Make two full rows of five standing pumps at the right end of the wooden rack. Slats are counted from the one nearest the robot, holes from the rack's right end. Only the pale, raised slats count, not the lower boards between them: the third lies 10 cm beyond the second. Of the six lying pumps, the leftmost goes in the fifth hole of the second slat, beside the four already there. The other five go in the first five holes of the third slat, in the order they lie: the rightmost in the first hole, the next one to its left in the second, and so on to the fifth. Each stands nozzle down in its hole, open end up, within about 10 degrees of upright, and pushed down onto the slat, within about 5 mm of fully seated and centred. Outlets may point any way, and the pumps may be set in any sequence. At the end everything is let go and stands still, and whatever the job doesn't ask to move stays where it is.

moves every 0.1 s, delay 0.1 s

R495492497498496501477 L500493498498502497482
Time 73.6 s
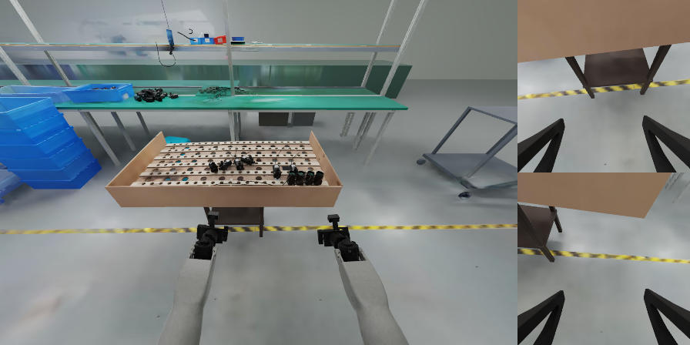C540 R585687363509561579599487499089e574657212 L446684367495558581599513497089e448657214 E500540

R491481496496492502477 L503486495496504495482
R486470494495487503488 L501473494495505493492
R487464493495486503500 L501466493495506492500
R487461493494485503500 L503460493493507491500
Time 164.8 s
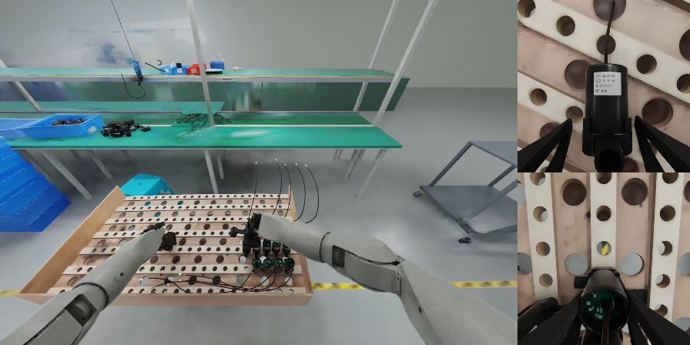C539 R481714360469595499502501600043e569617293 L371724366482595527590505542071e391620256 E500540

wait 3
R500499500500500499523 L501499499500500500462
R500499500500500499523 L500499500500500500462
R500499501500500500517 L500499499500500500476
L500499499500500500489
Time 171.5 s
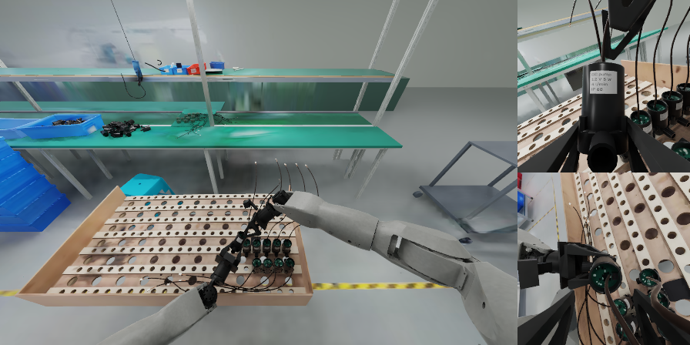C539 R484667351431569478523550583065e601607293 L474684346541502591587529460045e388628227 E500540

R480518493e484505502
R481516492e486502504
R485512495
R490502502500500501469
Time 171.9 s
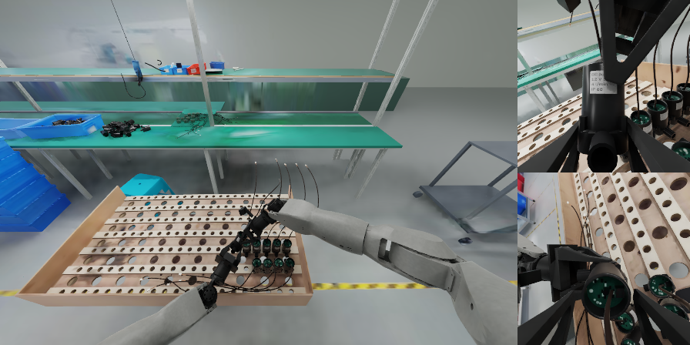C539 R478676347430568477523552582065e596609293 L474684346541502591587529460045e388628227 E500540

R496499502500500501469
R499499501500500500482
R499499500500501500492
R499498500500500500491
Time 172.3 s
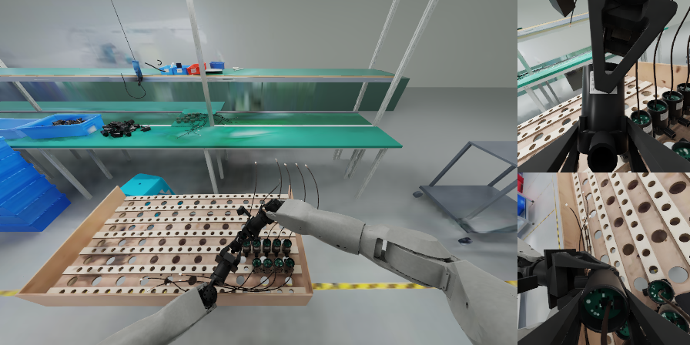C539 R477676348430568477524551582043e594610294 L474684346541502591587530460045e388628227 E500540

R499497500499500501491
R500498501 L500499499500500500527
L500499499500500500527
R499498501 L497499490500500500520
R499498500e501490506 L492501482
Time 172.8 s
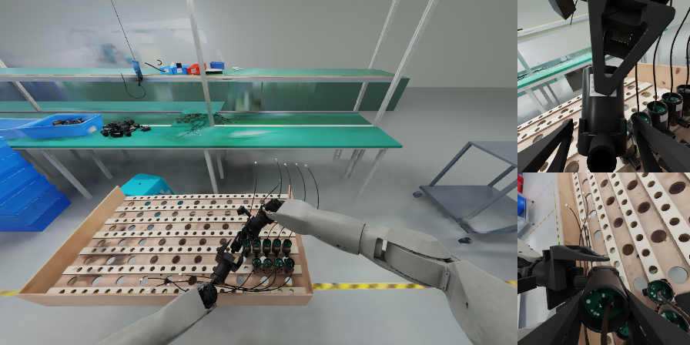C539 R477676348430568478524552582043e594609294 L475682346541501591587530460071e387627226 E500540

R500498500503498497490e501485510 L486500474
R502498502508495494490 L481503468
R499494502511493492490 L475502470
R499496499512491490490 L471499476
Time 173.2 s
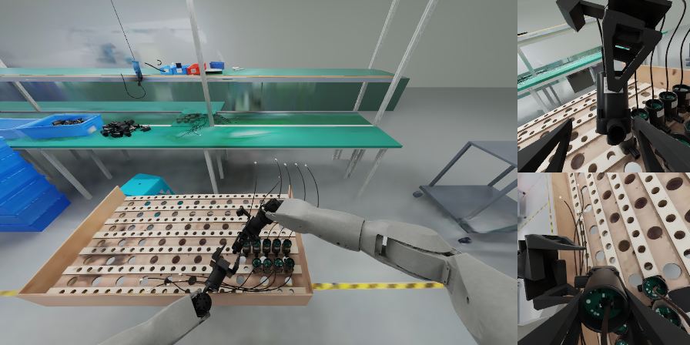C539 R478677349435573480524545586043e594606296 L470681338541500591587530461071e382623222 E500540

R498498496513490489490 L467496484
R497498495513489490490 L465494488
R498500489513489490490 L464492491
R501502486513490489490 L465493490
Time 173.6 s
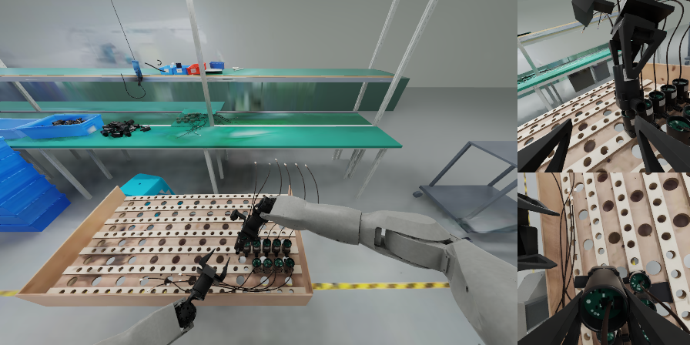C539 R478677348449585486516525595043e593600300 L458678333541500591587530461071e374615218 E500540

R502507477513490489490 L465494489e483476488
R504511471513489489490e502502498 L466494488e484476488
R503520473510491491490e500511493 L466495487
R502530478506495494490 L467497486
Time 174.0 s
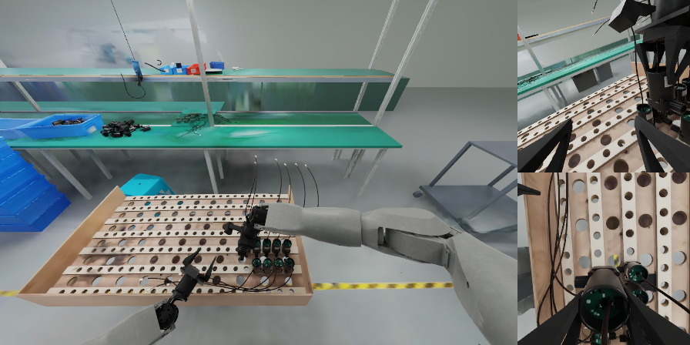C539 R479680341465594497505505600043e593598302 L444673330541499591587530461071e367606215 E500540

R503538486503498496490 L466495488
R502539492 L466494489
R500534497e492523487 L466492490
R499529498e492524485 L466492490
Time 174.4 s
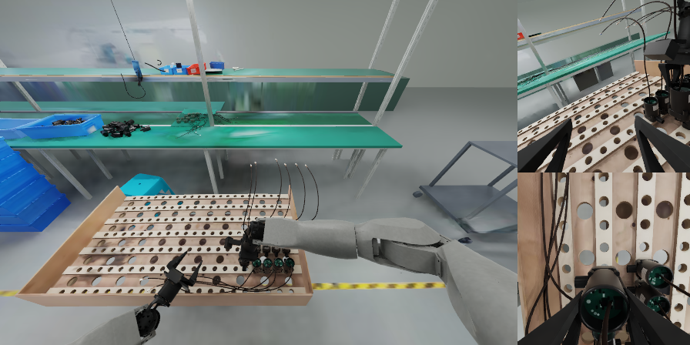C539 R481695337470596501502499600043e591605298 L431670326541500591587530461071e361595213 E500540

R499520497 L466493490
R499515492 L469494490
R499507496 L478497493e495485494
R498503500e498507494 L483498494e496489494
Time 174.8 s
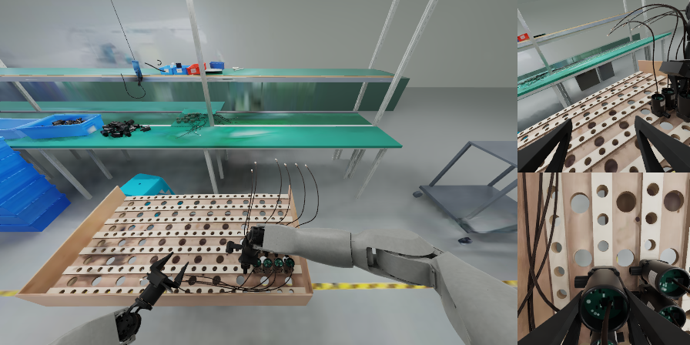C539 R481701336470595500503501600043e589611294 L420666324542500591586531460071e357586213 E500540

R499503500e498509493 L484501491
R500505498 L486504488
R501507493 L486502492
R501505496 L490500496
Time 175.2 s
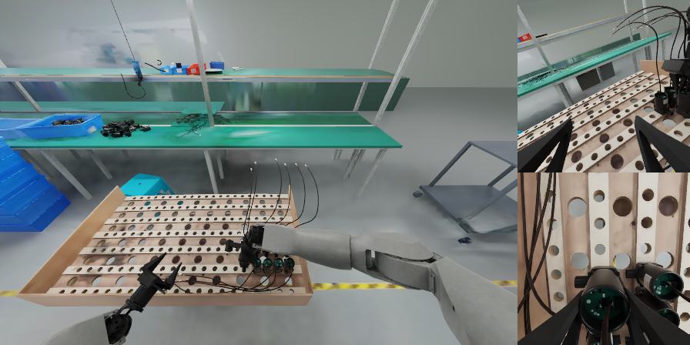C539 R480701337469595501503500600043e589613293 L416665322542500591587530460071e356583212 E500540

R500503497 L492500497
R500503498e499505495 L492500496
R499503498e498506494 L491501496
R499504497 L490501496
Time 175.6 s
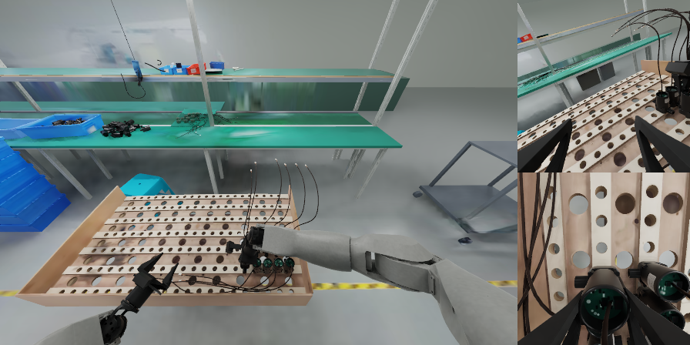C539 R480702337469595501502499600043e589614292 L413664322542500591587530460071e355581212 E500540

R500505495 L491501496
R500503496 L494501496
R499501498 L497502497e500500495
R499500498 L498502498e501501495
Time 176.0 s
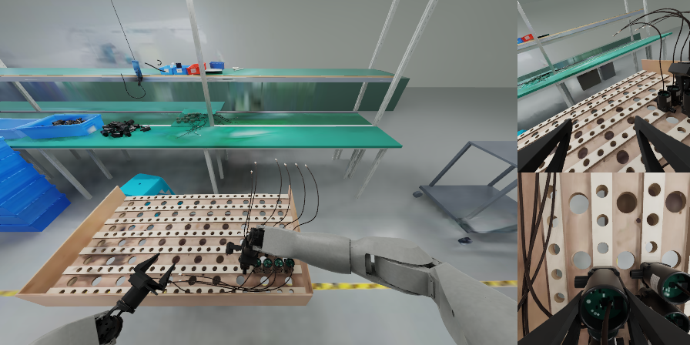C539 R481703336469595501503500600043e589615291 L411663322542500591587530460071e355579212 E500540

R499500498 L498505495
L500510491
L500505496
hold
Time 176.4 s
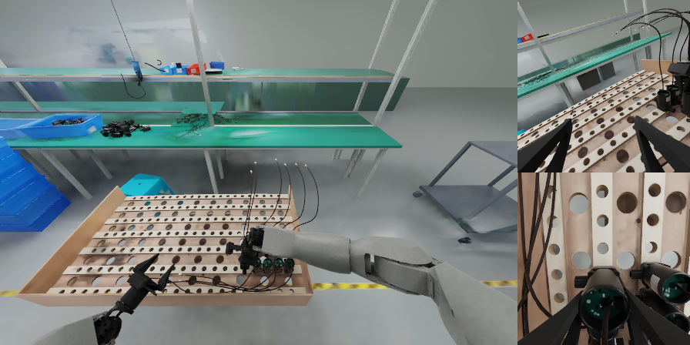C539 R480703336470595501502500600043e588615291 L410664321542500591587530460071e355579211 E500540

hold
hold
hold
hold
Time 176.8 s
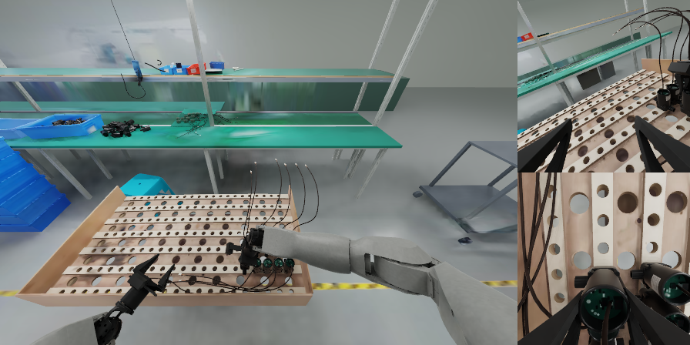C539 R480703336470595500502500600043e588615291 L410664321542501591587530460071e355579211 E500540

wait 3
R501502500
R501505500
R502507499
R502508498
R501506498
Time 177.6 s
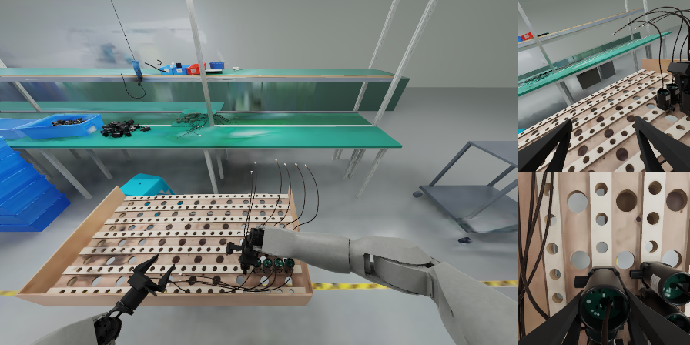C539 R481704336470595501502500600043e588616291 L410664321541501591587530460071e355579211 E500540

R500506498
R499506498e498508493
R500508498e497509492
R499508498
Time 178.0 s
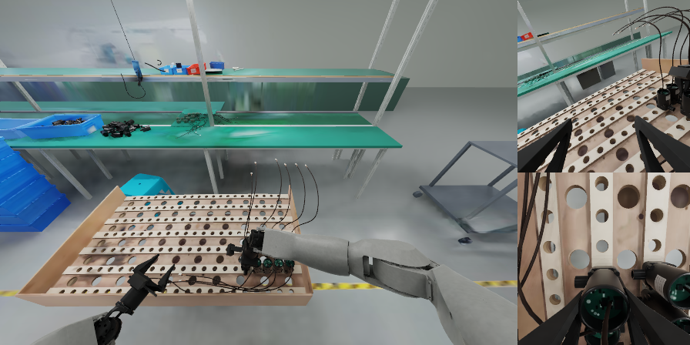C539 R481707336470595501502499600043e588617290 L410664321541501591587530460071e355579211 E500540

R500506496
R499505498
R499506500
R499505500
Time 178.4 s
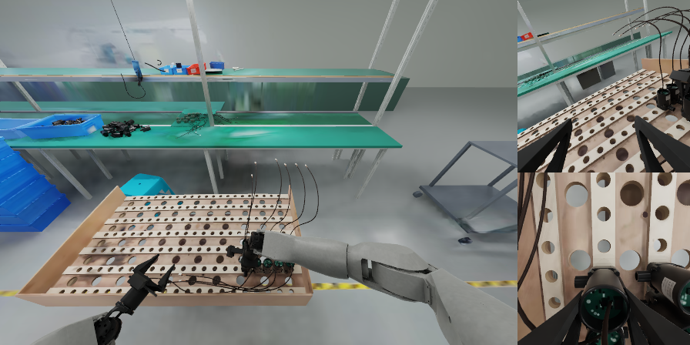C539 R481710336470595500503500600043e587619288 L410664321541501591587530460071e355579211 E500540

R500505499
R500506499e497507493
R500505499e498507493
R499507497
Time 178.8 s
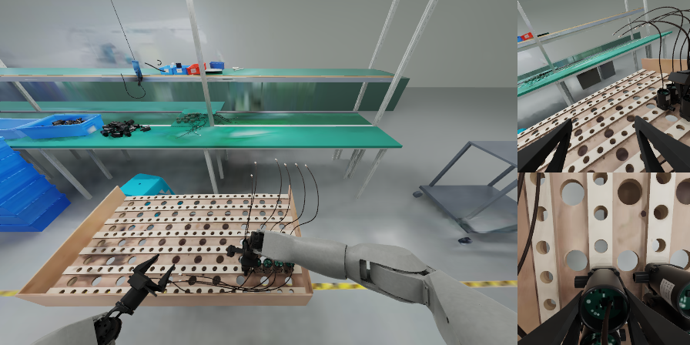C539 R481712336470595501502500600043e586620288 L410664321541501591587530460071e355579211 E500540

R499508497
R499504500
hold
hold
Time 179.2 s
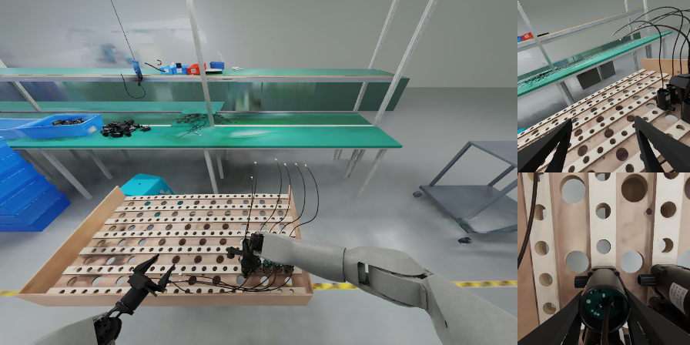C539 R481714336470595500502501600043e585622286 L410664321541501591587530460071e355579211 E500540

hold
hold
R500499499500499500523
R500499500500499500524
R500487500500500500517
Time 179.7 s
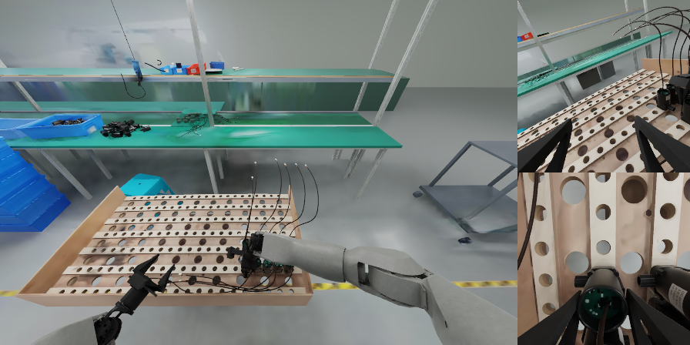C539 R481714336470595500502500600056e585621287 L410664321541501591587530460071e355579211 E500540

R501475500
R505460500
R512451504
R528452504
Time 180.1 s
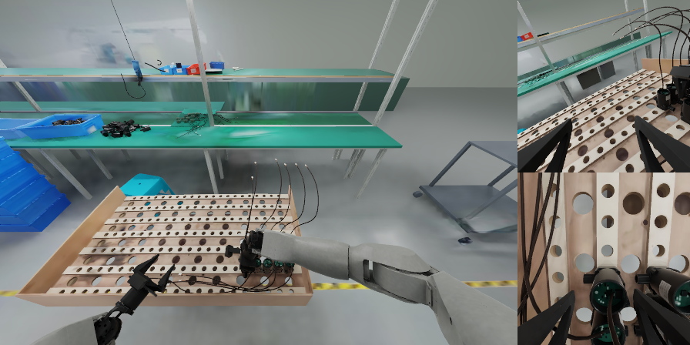C539 R480703334469595500501501600065e589618288 L410664321541501591587530460071e355579211 E500540

R540458502
R548463499
R550466498
R544463498
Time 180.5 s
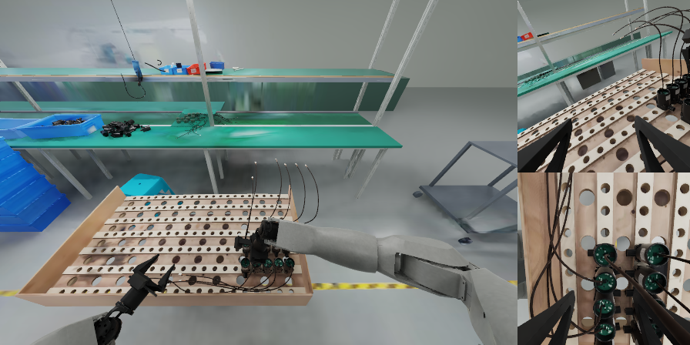C539 R493687334469595500501500600065e604610289 L410664321541501591587530460071e355579211 E500540

R539459500
R530462503
R523468504
R513483501
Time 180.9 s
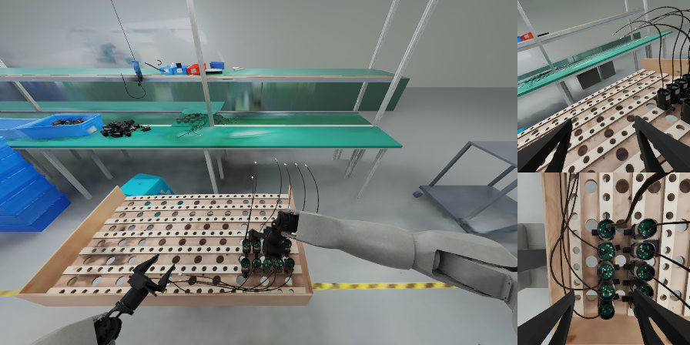C539 R506673334469595501501500600065e618602287 L410664321541501591587530460071e355579211 E500540

R505494498
R501499498
R501500497
R501501497
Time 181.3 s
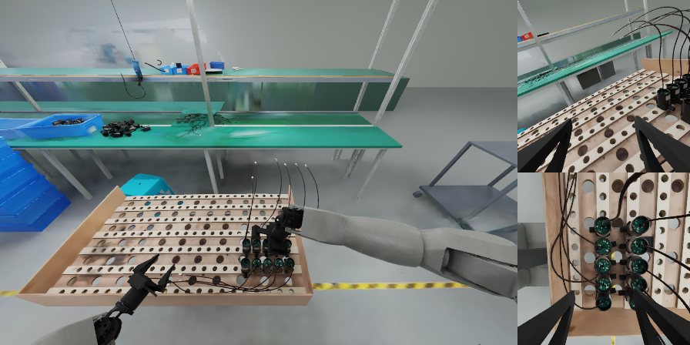C539 R508669335469595501502499600065e620600287 L410664321541501591587530460071e355579211 E500540

R501501498
hold
hold
hold
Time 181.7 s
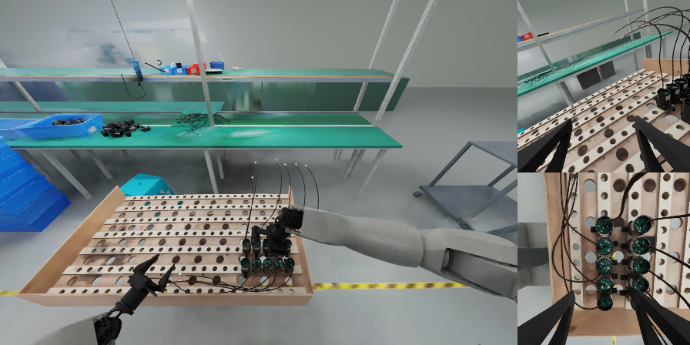C539 R508670334469595501502500600065e620600287 L410664321541501591587530460071e355579211 E500540

hold
hold
hold
hold
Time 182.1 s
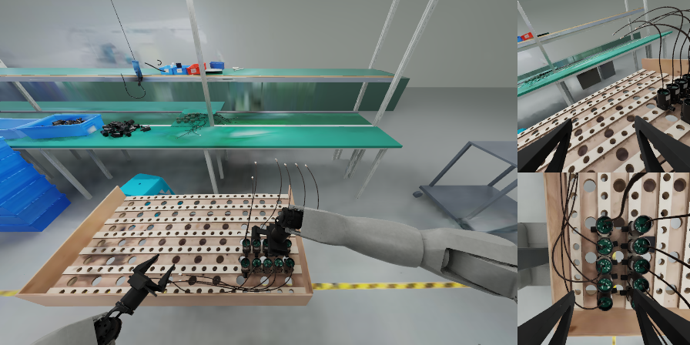C539 R508670334469595501502500600065e620600287 L410664321541501591587530460071e355579211 E500540

hold
hold
hold
hold
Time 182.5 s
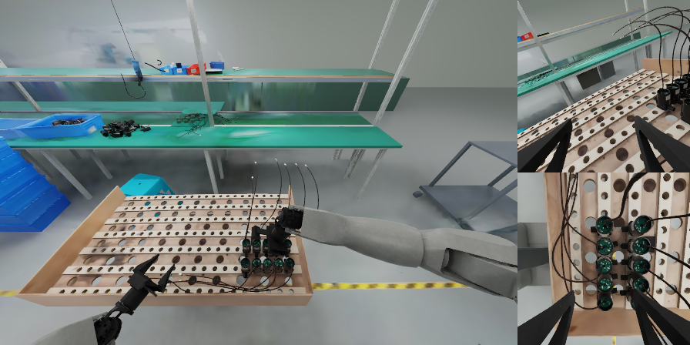C539 R508670334469595501502500600065e620600287 L410664321541501591587530460071e355579211 E500540

hold
hold
hold
hold
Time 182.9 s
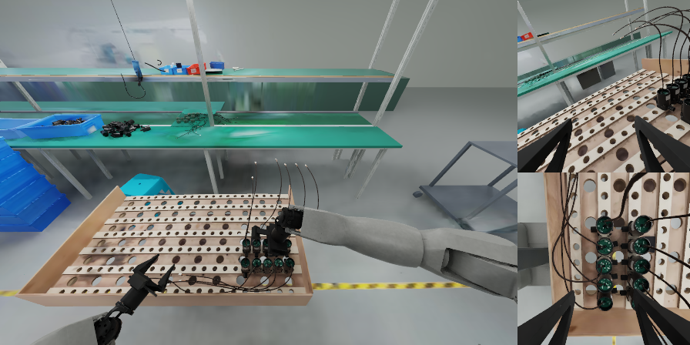C539 R508670334469595501502500600065e620600287 L410664321541501591587530460071e355579211 E500540

done
